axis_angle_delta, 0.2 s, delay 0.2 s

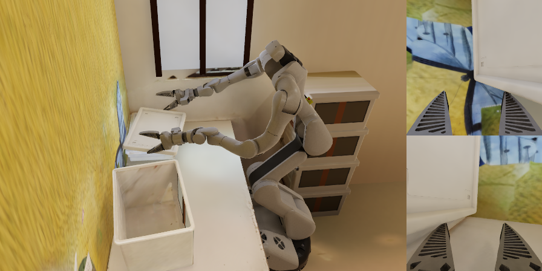R 598 -571 196, 95 -9 -29, 29 -1 96, 118. L 688 -103 199, 92 -27 -28, -27 8 -96, 119. Camera 524 1571 1377, -8 -82 -56, -99 10 0

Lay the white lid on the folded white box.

right position: 0.5 0.1 -2.1; rotation: 0.51 -0.37 0.78 1.9; gripper: 11.9
left position: -0.7 -3.3 -2.4; rotation: -0.24 0.04 -0.97 2.0; gripper: 11.8
